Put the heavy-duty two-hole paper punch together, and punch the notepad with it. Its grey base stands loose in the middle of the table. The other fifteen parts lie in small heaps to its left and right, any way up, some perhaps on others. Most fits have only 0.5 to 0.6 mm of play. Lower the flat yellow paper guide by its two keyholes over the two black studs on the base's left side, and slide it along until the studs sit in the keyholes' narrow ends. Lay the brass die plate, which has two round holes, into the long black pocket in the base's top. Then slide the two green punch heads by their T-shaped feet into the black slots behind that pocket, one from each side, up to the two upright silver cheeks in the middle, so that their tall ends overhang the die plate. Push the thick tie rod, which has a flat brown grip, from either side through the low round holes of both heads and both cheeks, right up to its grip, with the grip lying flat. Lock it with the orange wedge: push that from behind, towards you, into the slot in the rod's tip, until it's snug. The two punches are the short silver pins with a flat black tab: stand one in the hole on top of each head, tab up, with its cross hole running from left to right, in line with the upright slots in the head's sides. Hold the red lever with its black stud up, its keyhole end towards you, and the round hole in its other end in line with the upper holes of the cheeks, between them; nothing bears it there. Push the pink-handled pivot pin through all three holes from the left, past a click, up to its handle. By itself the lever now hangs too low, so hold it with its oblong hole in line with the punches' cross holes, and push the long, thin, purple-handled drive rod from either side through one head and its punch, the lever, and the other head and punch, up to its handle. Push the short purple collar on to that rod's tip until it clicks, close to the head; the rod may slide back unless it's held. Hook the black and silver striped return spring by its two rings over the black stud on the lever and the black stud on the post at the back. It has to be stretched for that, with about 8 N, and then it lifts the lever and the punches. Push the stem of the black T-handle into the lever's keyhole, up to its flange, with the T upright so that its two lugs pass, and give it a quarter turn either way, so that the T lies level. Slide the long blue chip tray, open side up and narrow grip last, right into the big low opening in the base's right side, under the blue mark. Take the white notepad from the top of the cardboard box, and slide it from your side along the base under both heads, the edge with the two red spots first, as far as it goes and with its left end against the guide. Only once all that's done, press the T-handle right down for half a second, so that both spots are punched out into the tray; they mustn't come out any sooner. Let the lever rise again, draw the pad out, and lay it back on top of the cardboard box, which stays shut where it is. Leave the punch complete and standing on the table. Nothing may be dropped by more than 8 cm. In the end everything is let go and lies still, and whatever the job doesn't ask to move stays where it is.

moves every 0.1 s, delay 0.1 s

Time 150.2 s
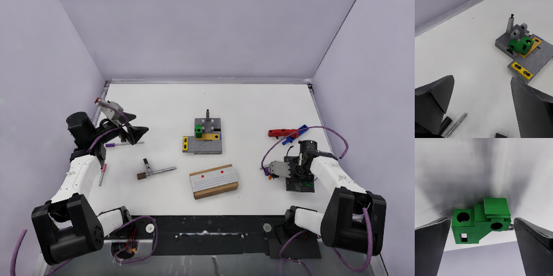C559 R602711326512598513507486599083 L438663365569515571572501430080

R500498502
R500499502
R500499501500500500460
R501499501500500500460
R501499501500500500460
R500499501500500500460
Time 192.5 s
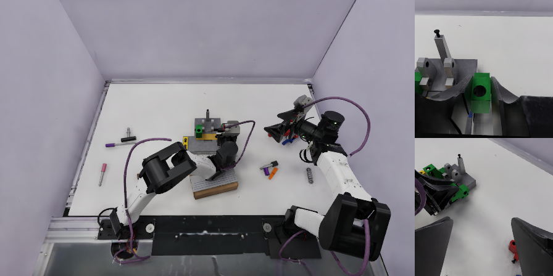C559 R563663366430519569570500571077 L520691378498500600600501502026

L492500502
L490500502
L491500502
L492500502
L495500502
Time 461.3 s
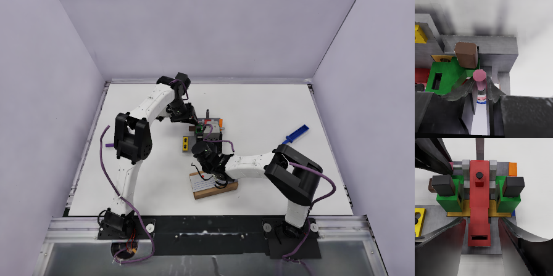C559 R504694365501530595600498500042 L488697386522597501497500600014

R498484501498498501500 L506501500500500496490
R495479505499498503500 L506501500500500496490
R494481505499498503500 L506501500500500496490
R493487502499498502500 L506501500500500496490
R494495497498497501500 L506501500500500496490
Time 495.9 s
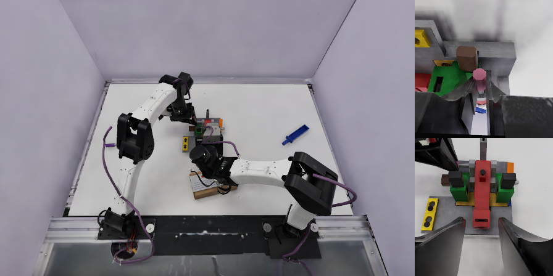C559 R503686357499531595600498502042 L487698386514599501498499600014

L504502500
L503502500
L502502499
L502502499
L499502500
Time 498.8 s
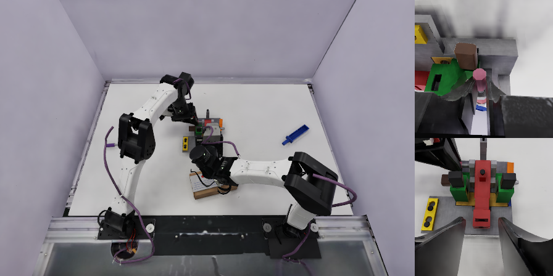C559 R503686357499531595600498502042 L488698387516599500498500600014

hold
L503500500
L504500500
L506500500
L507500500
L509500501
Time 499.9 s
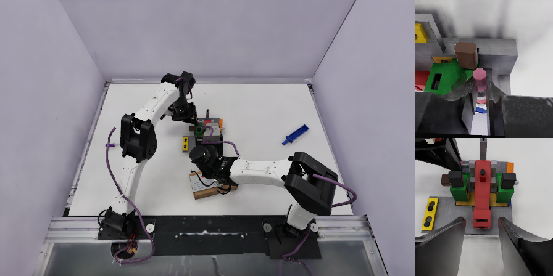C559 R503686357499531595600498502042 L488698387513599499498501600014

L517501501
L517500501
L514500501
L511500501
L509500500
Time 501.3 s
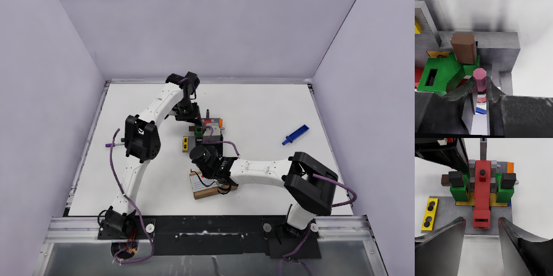C559 R503686357499531595600498502042 L492698387512599500499500600013

L519491501502500493490
L522488502503500491490
L525485502503501490490
L528483502504501488490
L528483502504501488490
L528483502504501488490
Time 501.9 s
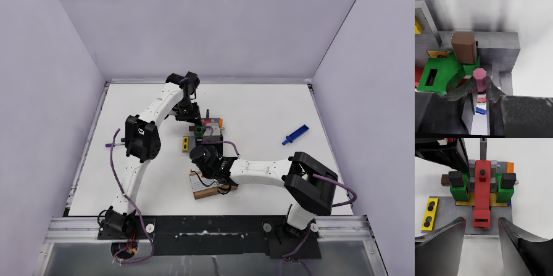C559 R503686357499531595600498502042 L492698387512599500499500600013

L528483502504501488490
L528483502504501489490
L528483502504501489490
L528483502504501488490
L528483502504501488490
L528483502504501489490
L510502497498500496516
L492521493493500504516
L493520493493500503515
L494513494494500502500
L493505491494500502500
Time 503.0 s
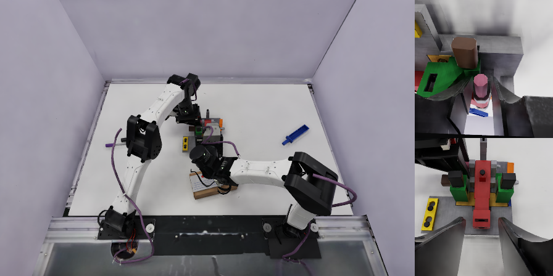C559 R503686357499531595600498502042 L492700386512599498499502600028

L491500487492500503500
L495479495498500500500
L498458502504500497500
L498459502504500497500
L498463502505500497500
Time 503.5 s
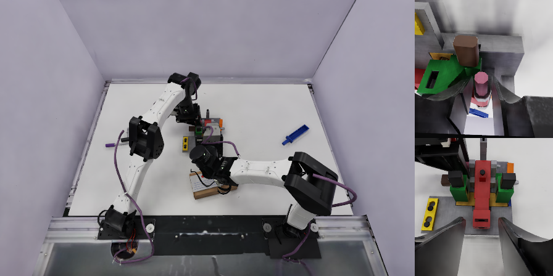C559 R503686357499531595600498502042 L492698387511599497499503600028

L496476498
L494489495
L494490497
L494490499
L495490500
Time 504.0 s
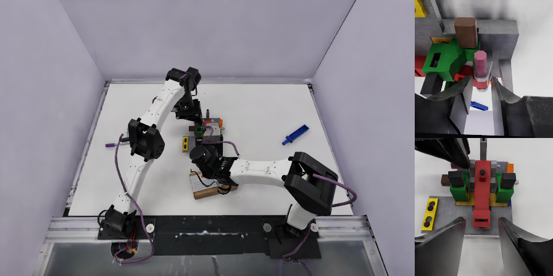C559 R503686357499531595600498502042 L493692386512599499499501600028

L497490502
L499490502
L499490502
L499490502
L499491502
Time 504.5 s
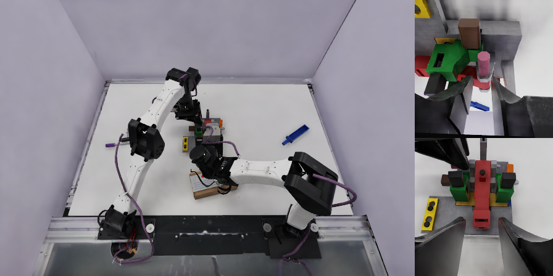C559 R503686357499531595600498502042 L492692386511599498500502600028

L499491503
L498491502
L498492502
L499495501
hold
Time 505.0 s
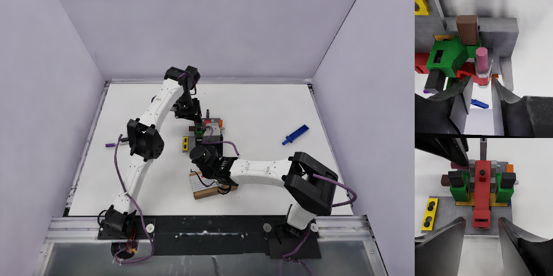C559 R503686357499531595600498502042 L492690386513599500500500600028

L500503499
L500504499
L500504500
L500503499
hold
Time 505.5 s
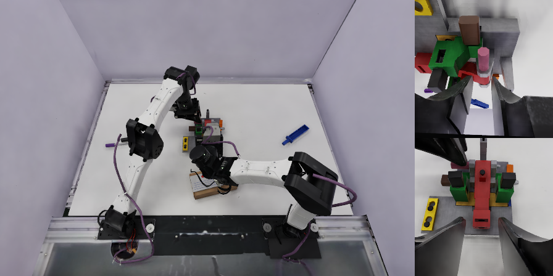C559 R503686357499531595600498502042 L492690386512599499500501600028

hold
hold
hold
L501498501
L501498501
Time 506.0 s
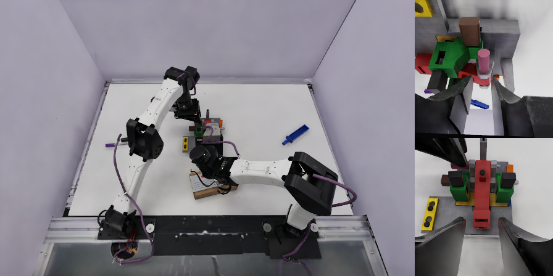C559 R503686357499531595600498502042 L492691386512599499500501600028

L501498501
R506500506500502500500 L500480511511511492500
R511500511500504500500 L500463522521522483500
R511500510500504500500 L491453526529531480500
R508500508 L483445531535534478500
R504500505 L476453527538535482500
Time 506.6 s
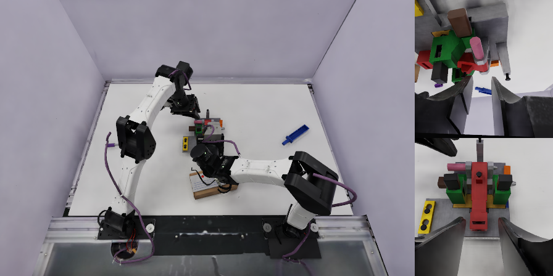C559 R505686358501531595600498500042 L489682388525596509515487598028

R502500503 L476463521538536486500
R502500503 L476472514539535490500
R502500503 L477472511541535493500
R502500502 L475473507544533495500
R502500502 L473471505546532497500
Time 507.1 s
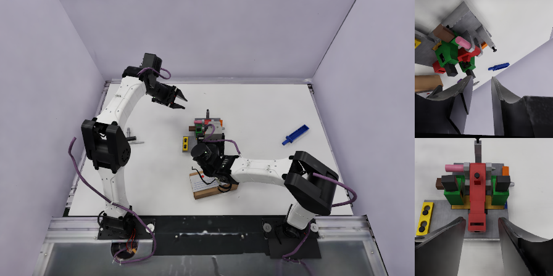C559 R505686359501531595600498499042 L475670391546583531542449575028

L472472502548531500500
L472474500549529503500
L473478497550528506500
L474481494550527508500
L474483493550525510500
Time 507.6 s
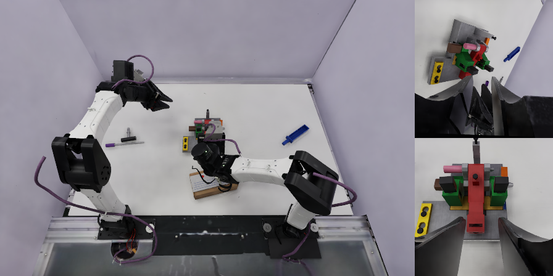C559 R506686359502531595600498499042 L462663386558564551559424528028

L474484492550524512500
L476487490550523514500
L477488488550522516500
L479490486550520518500
L480491484550519519500
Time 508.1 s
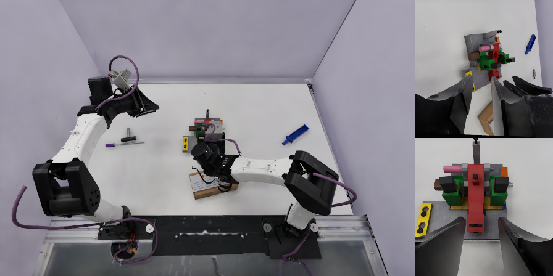C559 R506686359502531595600498499042 L450660378563543564570433476028

L481493483550517521500
L482494482549517522500
R488516489492497500500 L485496481547515523500
R477532478485494501500 L486498480546514524500
R485538486483496500500 L488504483535511520500
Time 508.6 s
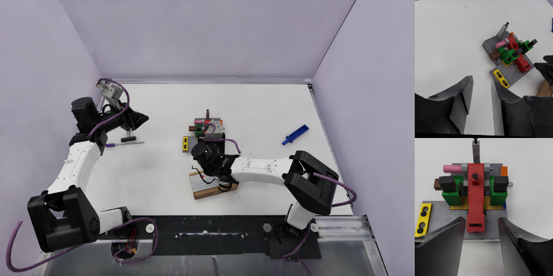C559 R505686359502533595600499499042 L442660368566524571575472440028

R500544496483499498500 L489510488526508515500
R506532502489500498500 L493508497516506510500
R502515506495500500500 L497508501509504505500
R496505503 L500504503505504503500
R493503500499498502500 L500504503503503501500
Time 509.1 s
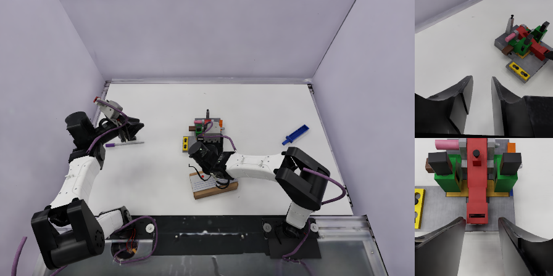C559 R505695358502544590600498499042 L438661364567516572573499432028

R492503499499497502500 L500505503
R492503499499497502500 L500506503
R493503499 L499507503
R494503499 L499508502
R495502499 L499506501
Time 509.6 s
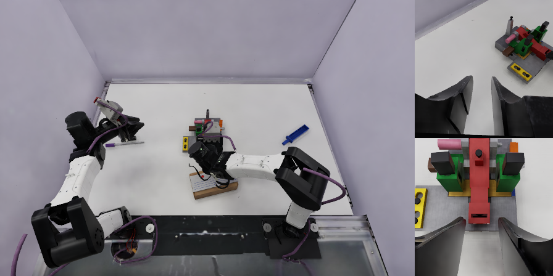C559 R504695358500545590600499500042 L439661364569515571572502430028

R496503499 L500502500
R498503499
R500503500
hold
hold
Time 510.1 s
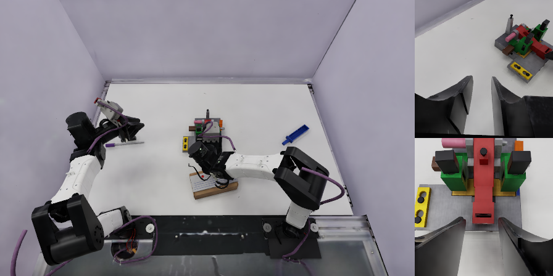C559 R502696358499545589600501501042 L438662364569515571571501430028

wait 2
R501502503
R501503506
R501505509
R501506512
R501503510
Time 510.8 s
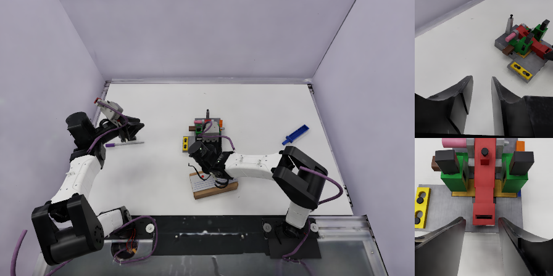C559 R502697359499545589600500502042 L438662364569515571571501430028

R500502510
R499500510
R498500510
R499501511500500500500
R498500511
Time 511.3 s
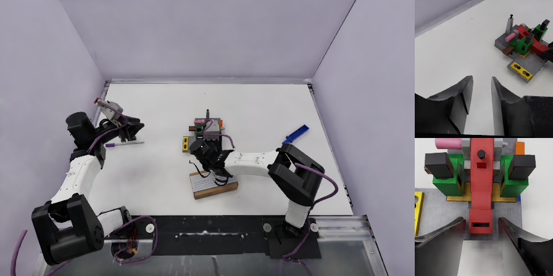C559 R503699362499546589600499502042 L438662364569515571571501430028

R497498511
R497497508
R498496506
R498496504
R498496504
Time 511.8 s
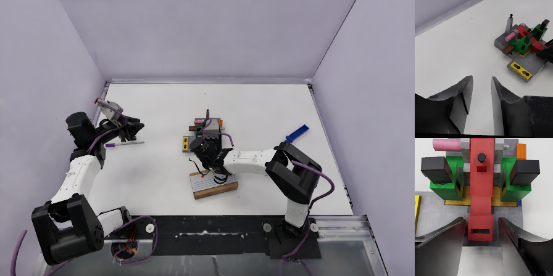C559 R503700364499546589600498502042 L438663364569515571571501430028

R498496504
R499496504
R499498503
hold
hold
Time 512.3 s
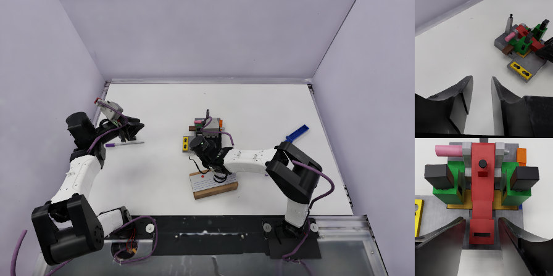C559 R503699365499545589600499502042 L438663364569515571571501430028

hold
R500500499500500500460
R500500500500500500460
R500500500500500500470
R500500500500500500471
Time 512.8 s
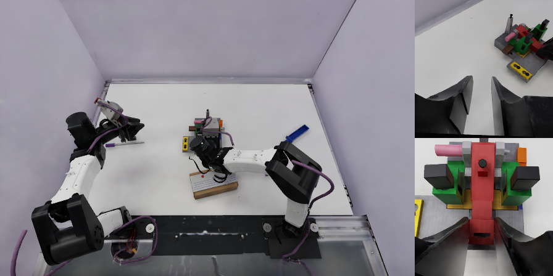C559 R503699365499546589600499502030 L438663364569515571571501430028

R500500499500500500471
R500500500500500500471
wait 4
R500497499496500500490
R500494499492500500490
R501492499489500500490
R501492498488500501490
R501493498489500502490
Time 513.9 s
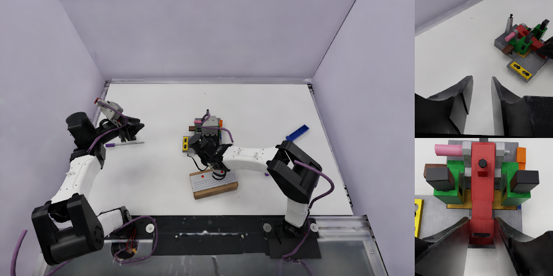C559 R503698365500550586600497501030 L438663364569515571571501430028

R501493498490500503490
R501494499491500503490
R501494499491499503490
R501495499493500503490
R501497499495500503490
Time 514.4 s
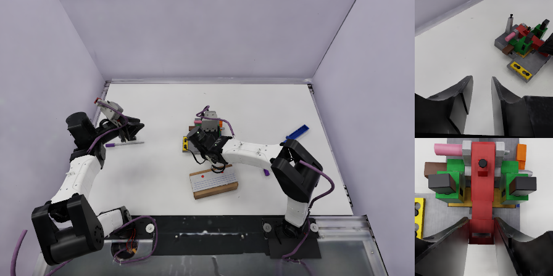C559 R503696365501558581600496502030 L438663364569515571571501430028

R501498499497500503490
R501498499498500503490
R501498499498500502490
R501498499
R500498498
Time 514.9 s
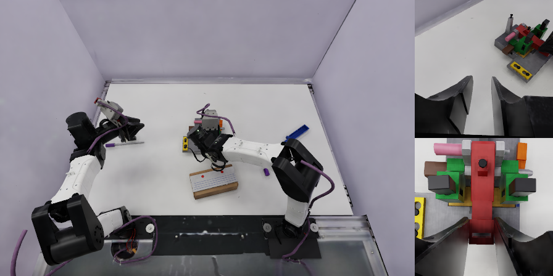C559 R503696365500560580600497502030 L438663364569515571571501430028

R500498499
R500498499
R500498499
R500498499
R500498499
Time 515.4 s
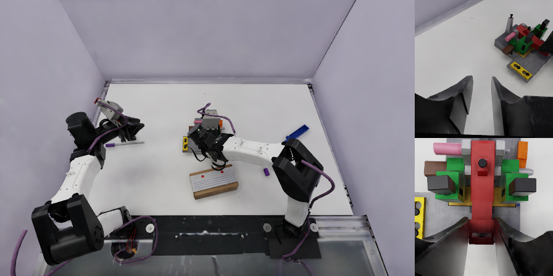C559 R503696365500561579600498502030 L438663364569515571571501430028

R500498499
R500498499
R501498499 L483520503493496511505
R500498499 L465540505485493522505
R501498499 L450551503481494533500
R500498499 L443562496476497538500
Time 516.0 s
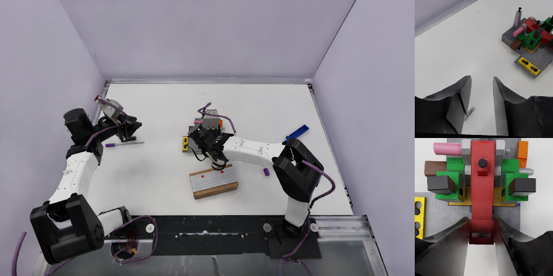C559 R503696365499562579600499502030 L433663367564523573574507433032

L445566486472506539500
L448562480471513537500
L452555477471521533500
L456552473470526529500
L461547470470532523500
